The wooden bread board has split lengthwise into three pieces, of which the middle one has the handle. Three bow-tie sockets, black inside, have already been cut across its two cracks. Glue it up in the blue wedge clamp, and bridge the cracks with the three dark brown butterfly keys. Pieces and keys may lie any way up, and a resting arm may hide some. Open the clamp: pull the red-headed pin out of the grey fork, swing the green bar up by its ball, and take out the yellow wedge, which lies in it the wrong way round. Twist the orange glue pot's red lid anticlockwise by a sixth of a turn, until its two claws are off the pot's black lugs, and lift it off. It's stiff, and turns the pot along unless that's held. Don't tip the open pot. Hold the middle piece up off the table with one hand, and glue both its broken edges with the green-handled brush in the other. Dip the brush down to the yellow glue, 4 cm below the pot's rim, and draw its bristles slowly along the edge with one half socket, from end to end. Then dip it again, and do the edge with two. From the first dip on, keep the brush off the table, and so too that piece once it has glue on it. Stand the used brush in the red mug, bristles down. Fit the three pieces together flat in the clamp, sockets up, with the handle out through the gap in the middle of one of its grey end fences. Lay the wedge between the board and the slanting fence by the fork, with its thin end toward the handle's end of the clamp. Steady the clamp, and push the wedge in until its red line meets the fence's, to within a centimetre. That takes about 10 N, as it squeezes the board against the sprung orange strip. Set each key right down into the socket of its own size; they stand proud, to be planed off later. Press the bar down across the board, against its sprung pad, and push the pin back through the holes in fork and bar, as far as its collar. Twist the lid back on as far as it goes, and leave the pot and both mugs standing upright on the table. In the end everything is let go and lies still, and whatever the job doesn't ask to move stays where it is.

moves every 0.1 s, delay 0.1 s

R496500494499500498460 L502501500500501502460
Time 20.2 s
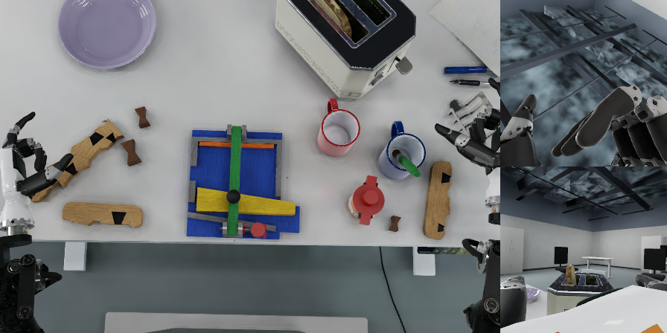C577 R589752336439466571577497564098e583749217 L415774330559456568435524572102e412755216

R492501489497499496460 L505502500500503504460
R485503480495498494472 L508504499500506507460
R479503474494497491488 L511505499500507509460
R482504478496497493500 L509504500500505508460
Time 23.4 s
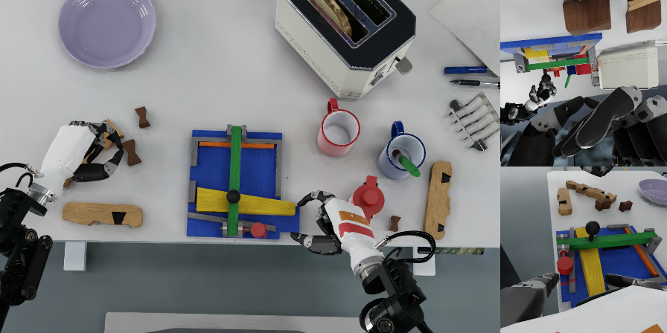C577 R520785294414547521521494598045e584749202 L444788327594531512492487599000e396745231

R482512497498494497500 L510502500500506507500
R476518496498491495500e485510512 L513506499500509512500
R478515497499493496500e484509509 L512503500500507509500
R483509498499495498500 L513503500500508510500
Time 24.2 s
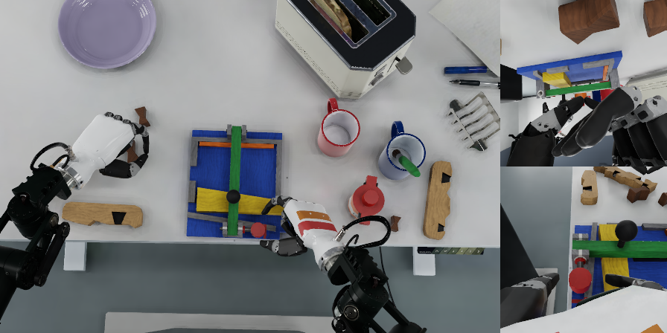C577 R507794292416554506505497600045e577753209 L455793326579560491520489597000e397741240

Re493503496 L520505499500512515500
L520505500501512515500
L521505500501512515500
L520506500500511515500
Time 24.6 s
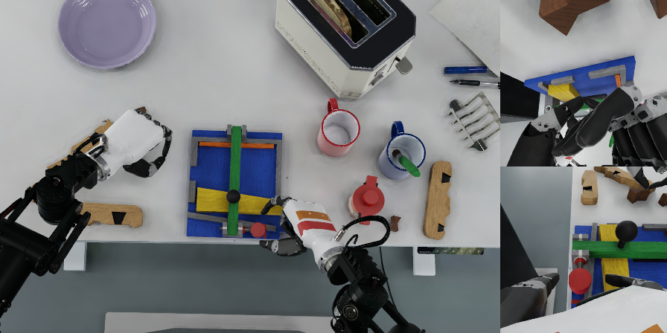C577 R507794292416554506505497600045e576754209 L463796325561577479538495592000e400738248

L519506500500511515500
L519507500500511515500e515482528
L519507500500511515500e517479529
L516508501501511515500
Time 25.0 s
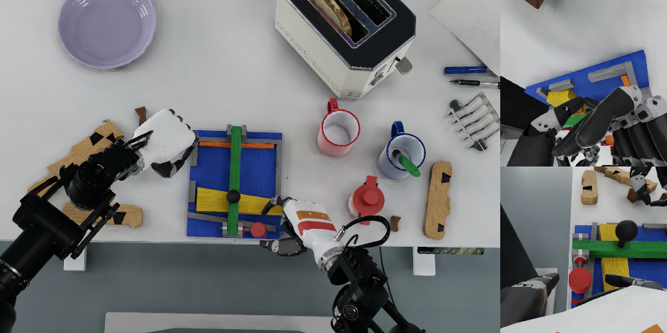C577 R507794292416554506505497600045e576754208 L471800324539587470552506585000e407734258

L515508501501509512500
Re494503497 L509506500500506507500
Re494503497 L505507500500504504500e510490511
L503509501500502504500e509490510
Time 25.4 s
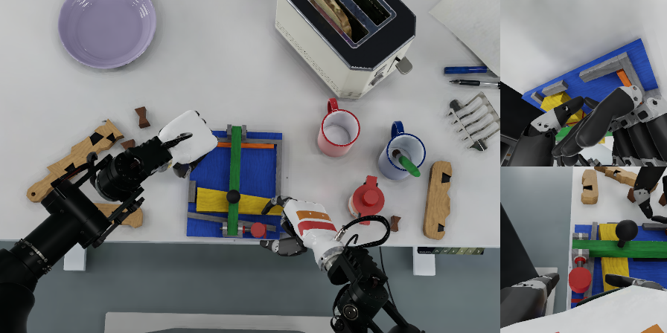C577 R507794292416555506505497600045e575754208 L476803323523592467560513579000e414730264

L502507502501502504500
L503506501501502503500
L501504501
L501504501
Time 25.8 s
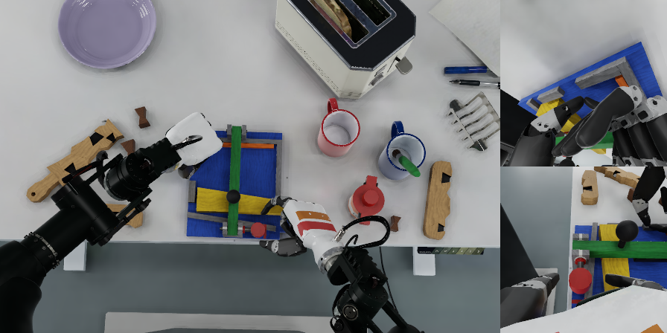C577 R507794292416554506505497600045e575754208 L477806324518593467562515577000e418728266

L500506501e504496504
L500507500e505496504
L499504501
L500501501
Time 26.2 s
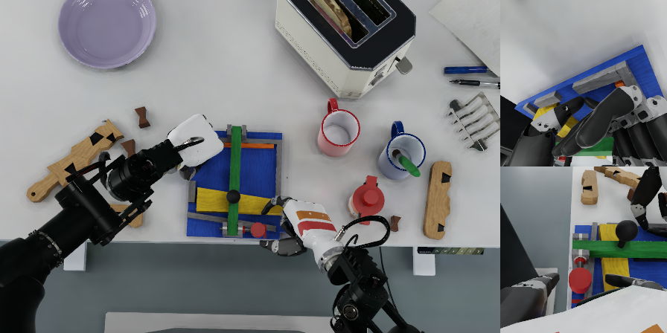C577 R507794292416554506505497600045e574754208 L477808324517593467562516577000e419727267

hold
hold
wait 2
L500502500
L500505499
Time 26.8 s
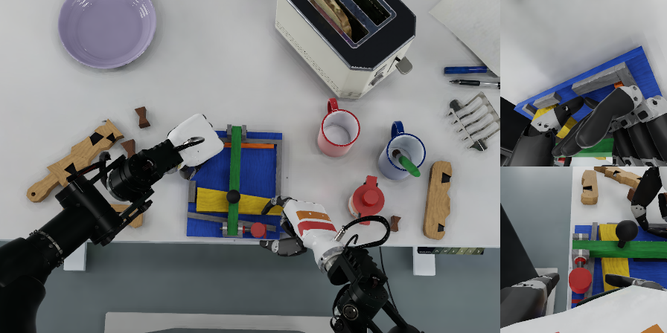C577 R507794292416554506505497600045e574754207 L477809324517593468562515577000e419727267

L500506498
L500506497
L500505498
L500505498
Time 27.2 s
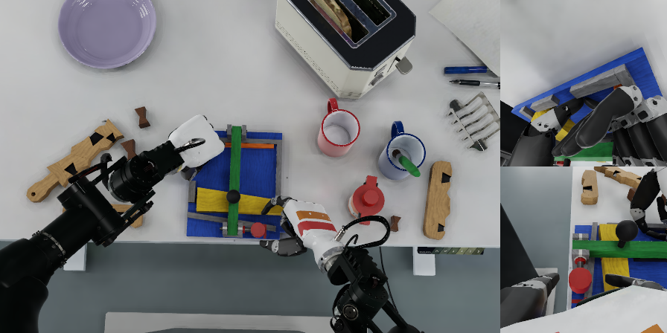C577 R507794292416554506505497600045e574754207 L478810324517593468562515577000e420728267

L500504498
L499502498
L499505498
L499505498
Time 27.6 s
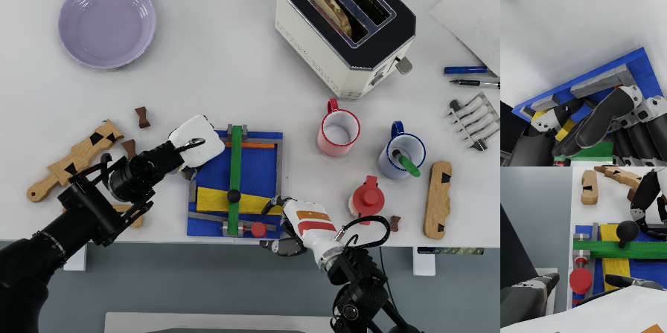C577 R507794292416554506505497600045e574754207 L478810324518593468562515577000e420728267

L499505497
L499505497
L499504498
L499508498e504502500
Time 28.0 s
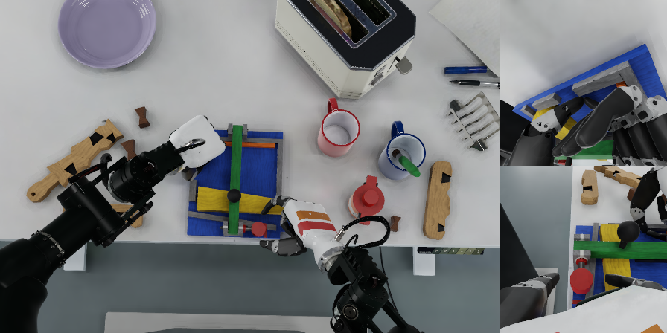C577 R507794292416554506505497600045e574754207 L478810324518593468562515577000e420728267

L500500500
L500500500
hold
hold
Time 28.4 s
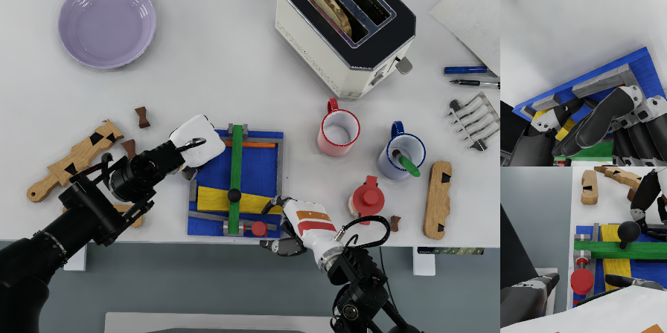C577 R507794292416554506505497600045e574754208 L478810324517593468562515577000e421728267

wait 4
R499504500
R497508501 L500500500
R497510500
R497508500
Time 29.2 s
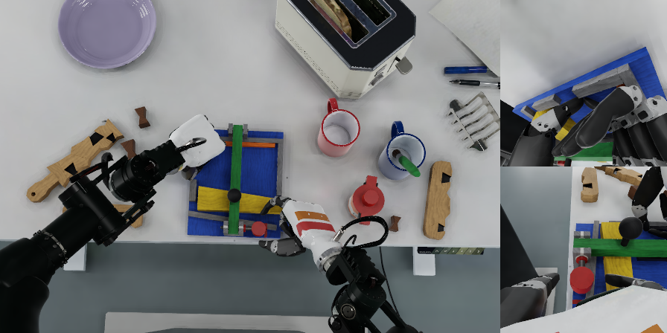C577 R506796292416555506505497600045e574755208 L478810324517593468562515577000e421728267

R497507501
R497507501
R498505501
R498505500
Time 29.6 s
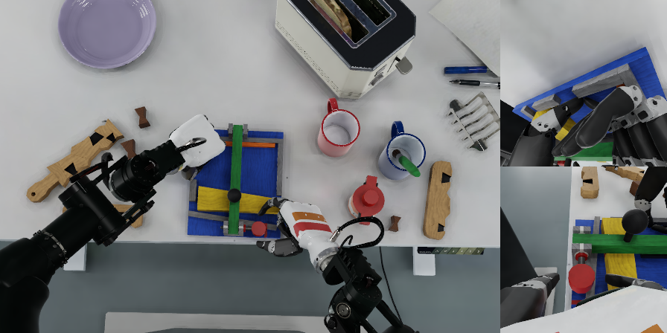C577 R506799292416555506505497600045e573755208 L478810324517593468562515577000e421728267

R498505500
R498503500499500500460
R499501501499500500460
R499500501500500500481
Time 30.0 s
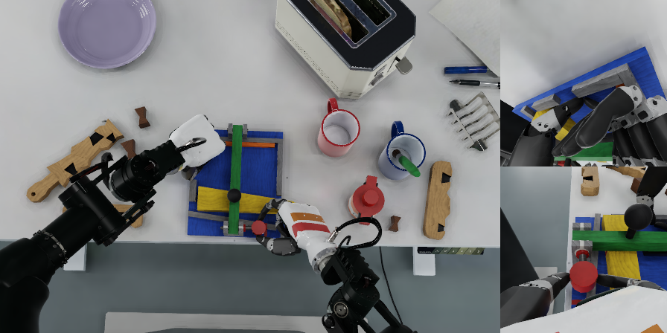C577 R505801292416555506505497600024e572755208 L478810324517593468562515577000e421728267

R500500500500500500481
R500500500500500500481
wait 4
R503500500
R506500500
R513500500
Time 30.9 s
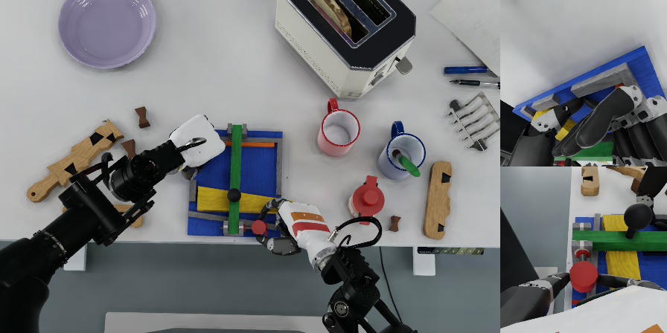C577 R505801292416554505505498600024e573755208 L478810324517593468562515577000e421728267

R518499500
R522498499
R524498499
R526493498501501499490 L500496500
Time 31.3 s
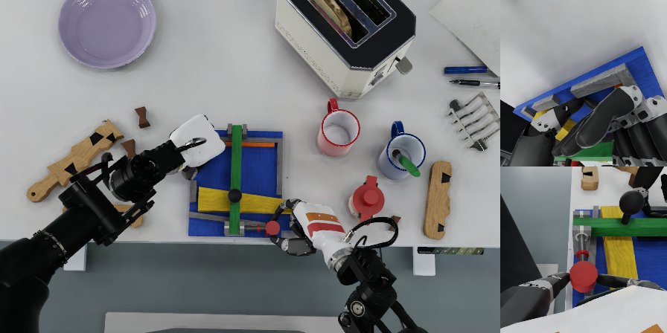C577 R513800292416554505505498600025e577753206 L478810324517593468562515577000e420728267

R527487497501502498490 L500492500
R531482494500504496490 L500482501501500499540
R535478492500506495490 L500473502501500499540
R534481492501507496490 L500477502501500500526
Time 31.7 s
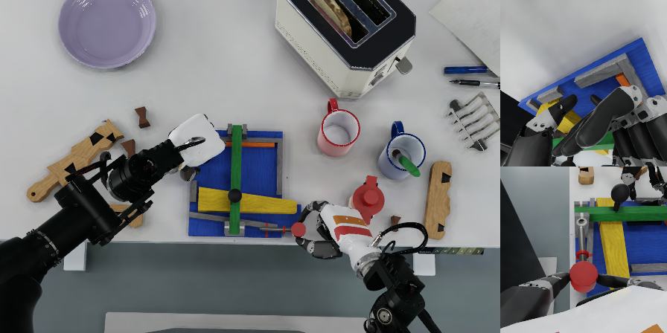C577 R525794290419558509509497600025e584749201 L478805323518593467562515577023e418726267

R534486493501507496490 L500485502501500500509
R533488494501506496490 L500489501500500500505
R534490496501506498490 L500493501
R535493498500506499490 L500496501
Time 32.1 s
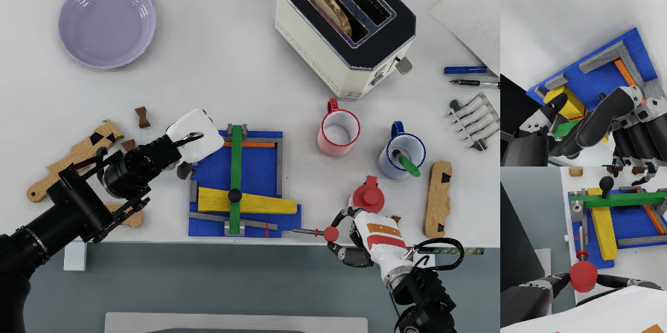C577 R539788287423561518519495598025e589743194 L478799323518593468562515577036e415724268

R536494499500506499490
R536496501500506500490
R536499502500506501490e504491490
R537500503500506501490e503492491
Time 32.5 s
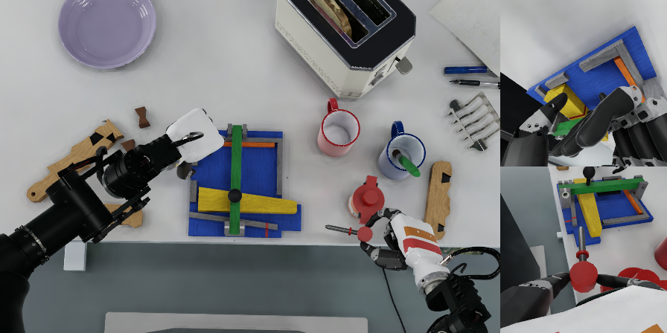C577 R553786287425561525527495596025e593738189 L478799323518593468562515577036e415723268

R536502504500506501490
R536504507500506501490
R536504508499506502490
R536505510499506502490
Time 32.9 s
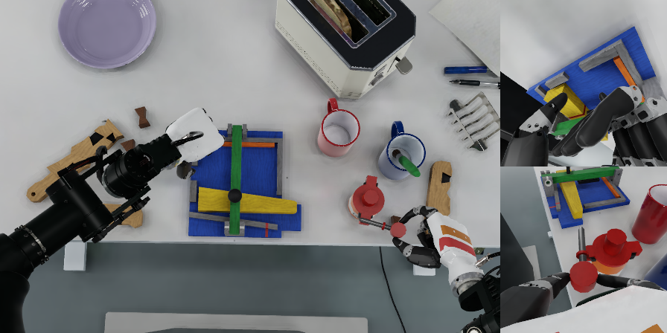C577 R568787289425559531535496593025e594735188 L478799324518593468562515577036e415723268

R534507512500506502490
R533507513500506502490
R532508515499506501490
R532508517499507501490
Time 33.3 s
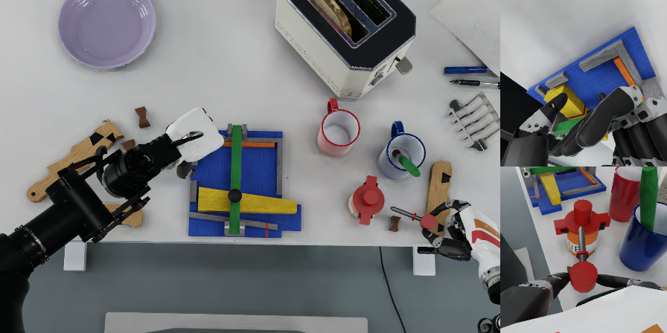C577 R582790293427557537544498590025e596735191 L478799324518593468562515577036e415723268

R530508517500507502490
R529510518500507501490
R527512520499507500490
R526511521499507500490
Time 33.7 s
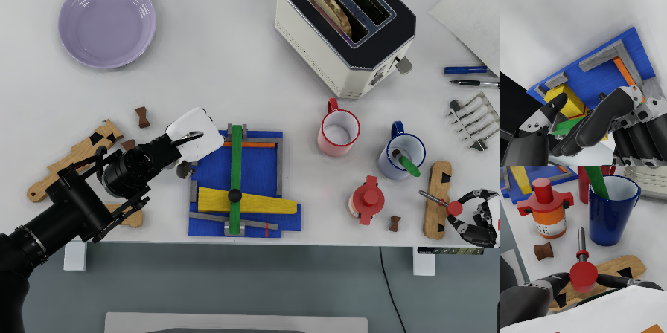C577 R595795300430556544553500585025e596737198 L478799324518593468562515577037e415723268

R514505513500504500490
R513506514500505499490
R520512520499507498490
R521512522499508498490
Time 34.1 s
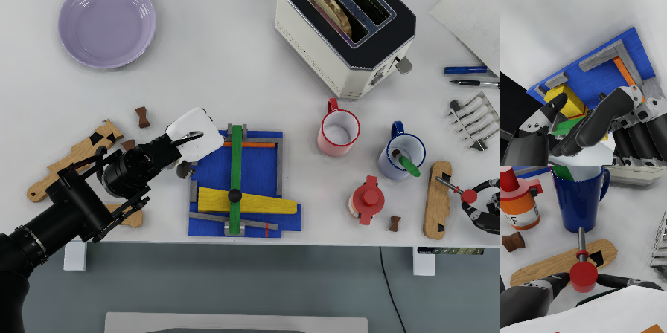C577 R603799306435558549560500580025e595739206 L478799324518593468562515577037e415723268

R512506515500505498490
R508507512500503498490
R510510512500504498490
R509509513500504499490
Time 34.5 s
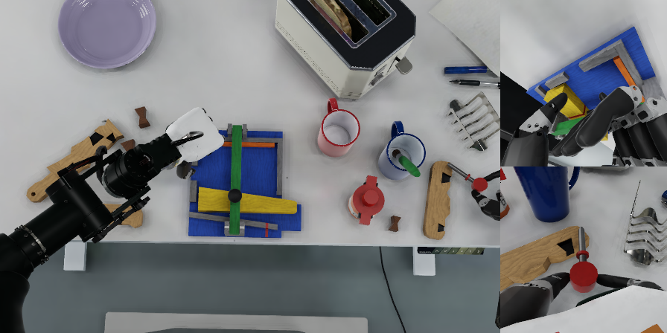C577 R609803312440560553566499575025e594741213 L478799324518593468562515577037e415723268

R506507511500503499490
R504504508
R502504505500502499490
R503505504
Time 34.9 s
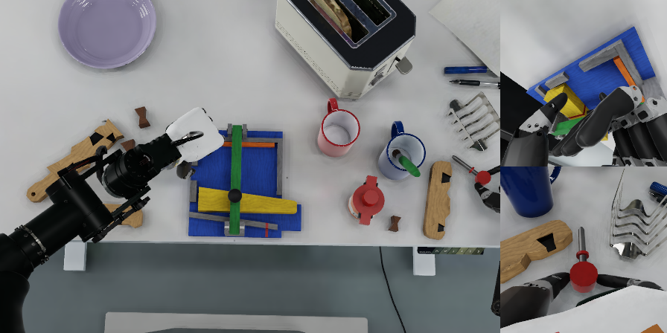C577 R612806316444561555569498572025e592741218 L478799324518593468562515577037e415723268

R502506503
R502506504500501499490 Le501496502
R501505504 Le501496502
R500504502
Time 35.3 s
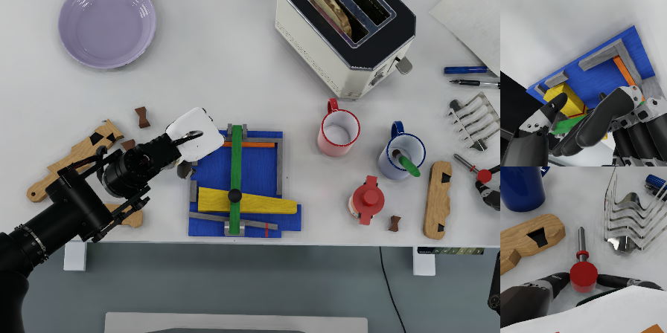C577 R613808317445562556570498571025e591742221 L478798324518593468562515577037e415722269

R500503501
R500502501500500500523
R500500501501500500523
R500500501501500500516
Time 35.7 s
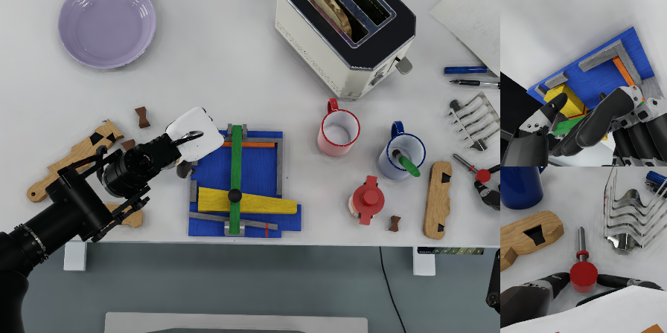C577 R613809317445562556570497571030e591742222 L478798324518593468562515577037e415722269

R500501500500500500505
hold
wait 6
R500495499 L501500499500499498500
R501491498 L502499497501498496500
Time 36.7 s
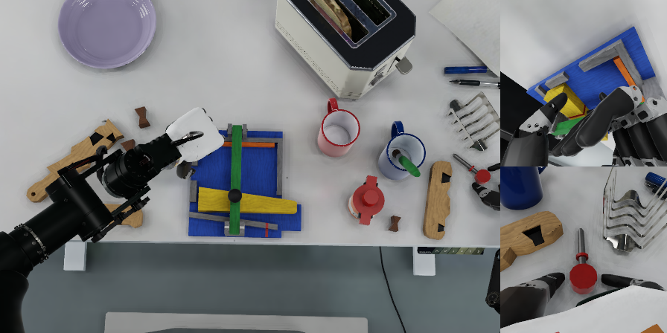C577 R613809317445562556570497571036e591742221 L478798324518593468562514577037e414722268

R499482493501499499500 L502498494502497491500
R496476488502497498500 L504496492503496488500
R488477483504494496461 L503497490503494488500
R482479480504492495461 L505497489503495487500
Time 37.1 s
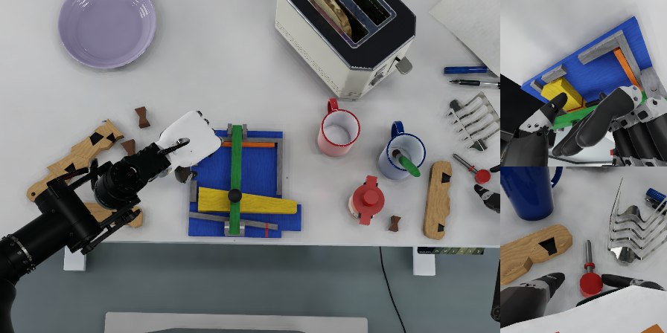C577 R611802314445562556568494573024e593741214 L479797322531591473559503580037e409725265

R482484481503493496492 L503498491502496489500
R481486482503493496500 L502498492502496490500
R475488481504491495500 L503497493502495489500
R473488481504490494500 L503498492502495489500
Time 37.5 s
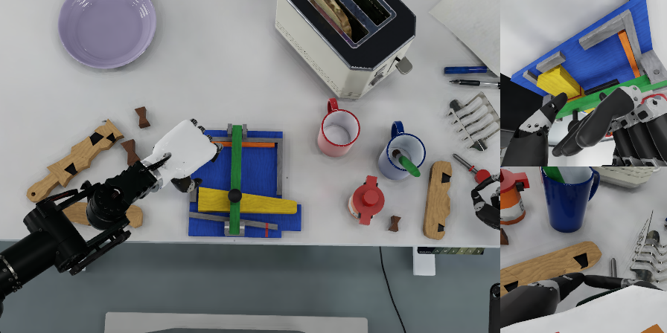C577 R602795307442562553558485580000e595739202 L481795319547586479554491584037e403729259

R483492487502494497500 L502499494501497493500
R482492489501494497500 L501499494501497493500
R474489488502492495500 L502496495503496490500
R469489485502491495500 L502498492503496490500
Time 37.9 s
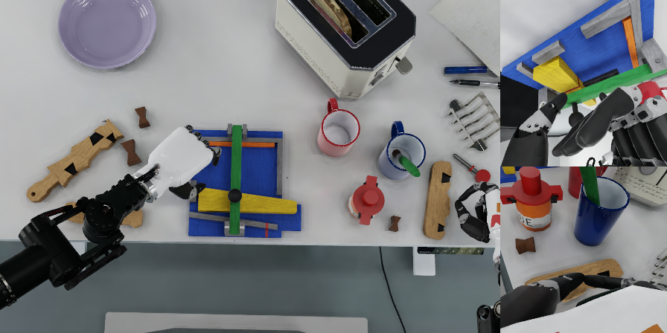C577 R593790302441564549548479585000e595737195 L482794316559579484548482586037e400732255

R480494489501494497500 L501499494501497494500
R480494492500494497500 L502499495501497493500
R472492491499491495500 L503496495503496490500
R466491489499490495500 L502498492503495489500
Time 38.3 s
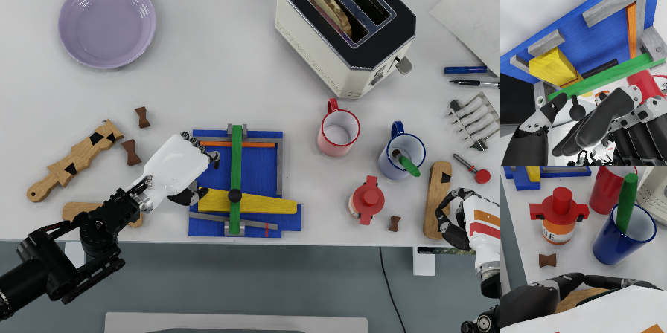C577 R582787298440567543537476590000e596735191 L483793314569572490541473587037e399735250

R479494493500494497500 L502499494501497493500
R477496495499493497500 L502499494501497493500
R470496495498491496500 L504496494503496490500
R464493497499490496500 L504498492502496489500
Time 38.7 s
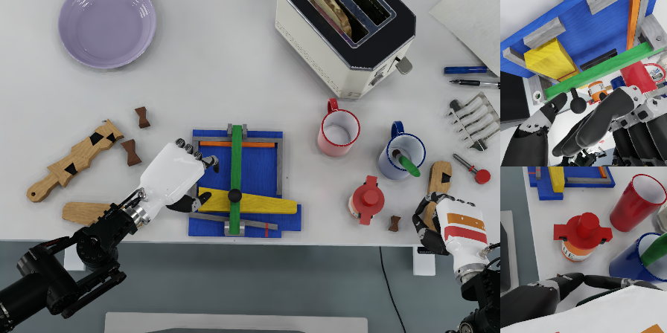C577 R571785295440572535525476594000e596734191 L484791312578563496533465588037e398739246

R478496498499494497500 L501500495501497494500
R476498501498494498500 L501500495501497494500
R469499502497492496500 L503497494502496490500e507515481
R462497504497490496500 L503498492502495489500e509518476
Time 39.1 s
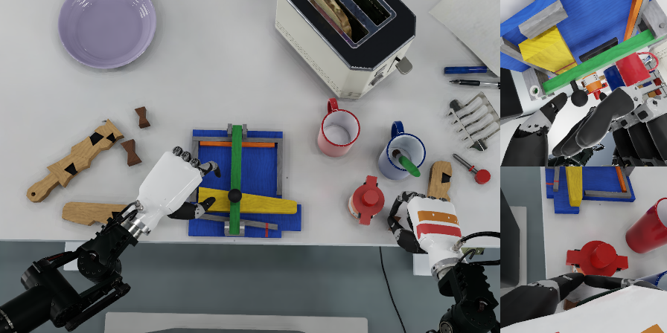C577 R560785295440576526514478597000e597736195 L485790310585553501525459588037e399742241

R476497503499493498500 L500500496501496493500
R477499506498494498500 L500500496501497494500
R470504507496492496500 L501497496502497493500
R463503510496490497500 L502499494502497492500e512514479
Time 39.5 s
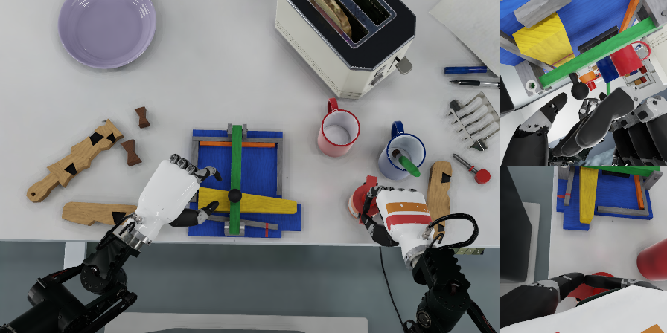C577 R549785297442580515502483598000e595739203 L486789307590543506516455588037e402747235

R478501507498494498500 L501500497501497495500e512513480
R479502509497495498500e482515519 L499502498499497497500
R473508511495493496500e476518527 L499500499500498497500
R465507515496492497500 L500499498501498496500
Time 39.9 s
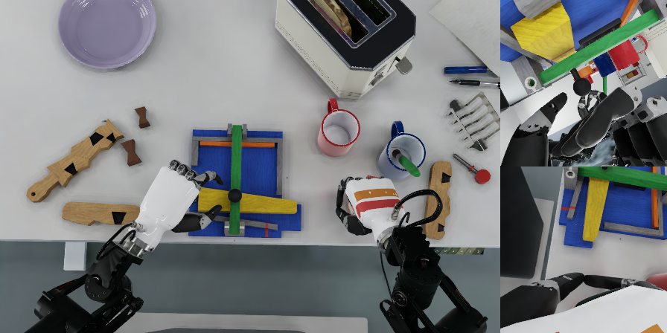C577 R538787300445583504491489599000e589745214 L487788306593537509510452587037e405751229

R478504509497495498500 Le508507488
R480505510497495498500 Le507506488
R475511514495493497500 L498502501
R469512517495491496500 L499501500
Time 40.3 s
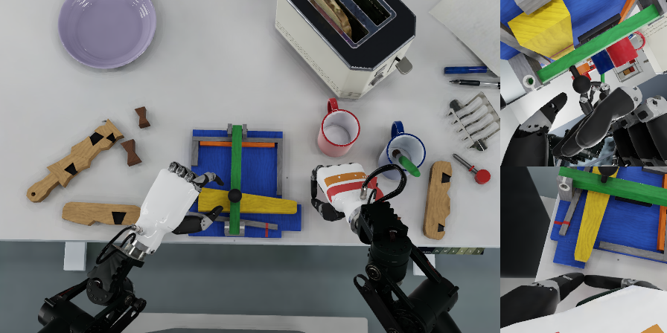C577 R528791305448585494482496598000e582748225 L487788306593534511508451587037e407752227

R480506512497495497500e482501522
R482507512497495498500e482499521
R479513515496494497500
R477513515496494497500 Le504503494
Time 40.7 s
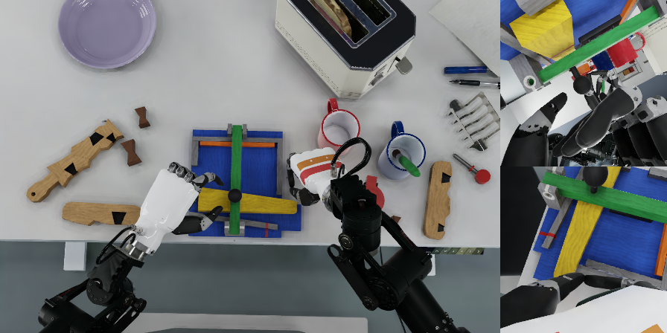C577 R519796310453587484473503596000e574747237 L487788306593534511507452587037e408753226

R483508511497496498500 Le504503494
R488508508497497499500
R491510507498498499500e495490517
R492509507499498499500e496489515
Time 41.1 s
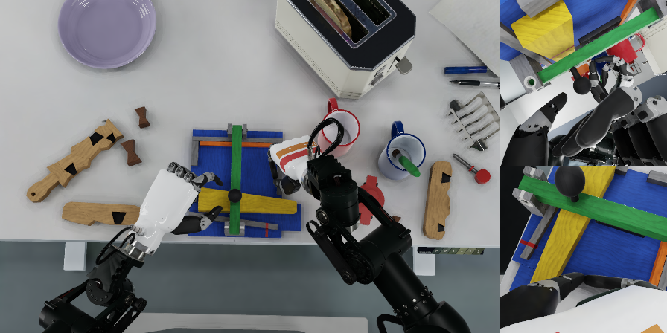C577 R512800315456587477467508594000e568745245 L487788306593534511507452587037e408753225

R497507506499498498500
R496505504
R495504504499499499500
R496503502
